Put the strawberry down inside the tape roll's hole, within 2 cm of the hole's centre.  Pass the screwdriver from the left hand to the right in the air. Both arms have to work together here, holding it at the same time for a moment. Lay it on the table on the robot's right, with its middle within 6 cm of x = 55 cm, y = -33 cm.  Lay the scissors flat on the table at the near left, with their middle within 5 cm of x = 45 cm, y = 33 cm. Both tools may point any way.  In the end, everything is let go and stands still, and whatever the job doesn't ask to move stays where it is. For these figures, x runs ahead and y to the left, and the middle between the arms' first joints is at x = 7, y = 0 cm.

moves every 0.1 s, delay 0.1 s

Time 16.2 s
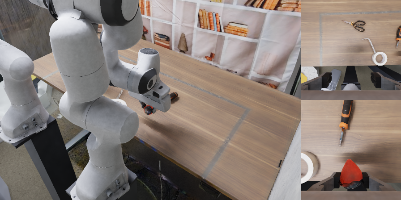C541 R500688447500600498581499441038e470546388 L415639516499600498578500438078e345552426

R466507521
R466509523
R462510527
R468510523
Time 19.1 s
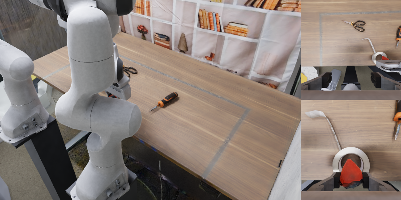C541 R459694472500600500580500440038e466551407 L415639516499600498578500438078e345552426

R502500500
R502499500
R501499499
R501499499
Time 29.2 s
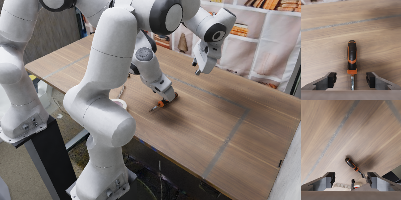C541 R556665492464593498506500400062e499563416 L516695480525593525567502426059e421571472

L513535505
L512528504
L512522503498500498500
L510516502498500497500
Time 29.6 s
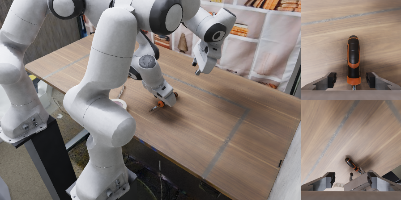C541 R556665492464593498506500400062e499563416 L518705482524594526568503426059e426577474

L509513501498500497500
L508512501
L507511501
L506508500498501498493
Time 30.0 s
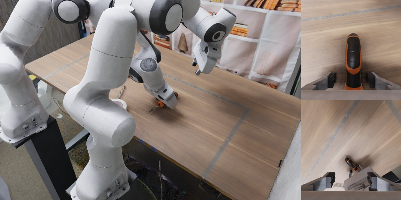C541 R556665492464593498506500400062e499563416 L519709483525593526568502427059e429581474

L505505499498501498493
L504503498498501499493
L503501498
L503500498
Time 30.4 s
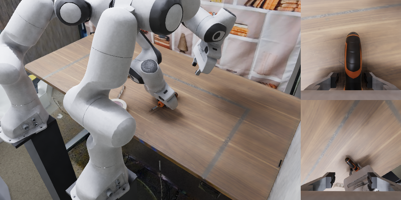C541 R556665492464593498506500400062e499563416 L520711484525593525568502427040e430583474

L502500498498501499505
L502500498
hold
hold
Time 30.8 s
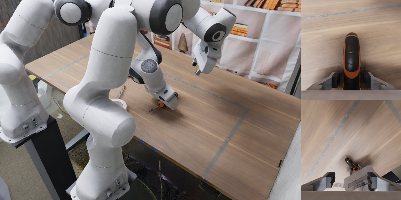C541 R556665492464593498506500400062e499563416 L521710483526593525568501426045e430583474

L500501500500500500493
L500500501500500500493
hold
hold
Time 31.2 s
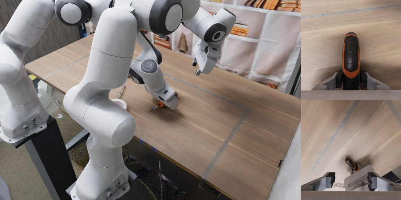C541 R556665492464593498506500400062e499563416 L521711483526593524568500426036e430583474

hold
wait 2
L499500500500500500493
L500500500500500500493
hold
